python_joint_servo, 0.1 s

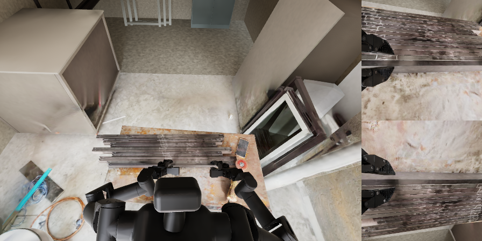R joints 12 -50 9 -116 29 10 45, 442 -241 65, 53 37 -77, 81 4 58, 28. L joints -27 40 -66 -126 -33 61 -37, 432 51 67, 55 -32 -77, -82 -4 -57, 27. Camera -85 -14 1231, 62 1 -79, 3 -100 2
right.servo_j([0.213, -0.868, 0.160, -2.024, 0.510, 0.166, 0.783])
right.gripper.move(0.028)
left.servo_j([-0.473, 0.698, -1.156, -2.206, -0.568, 1.070, -0.651])
left.gripper.move(0.027)

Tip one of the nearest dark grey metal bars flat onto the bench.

right.servo_j([0.210, -0.862, 0.173, -1.991, 0.516, 0.147, 0.763])
right.gripper.move(0.027)
left.servo_j([-0.452, 0.689, -1.157, -2.177, -0.563, 1.046, -0.621])
left.gripper.move(0.026)
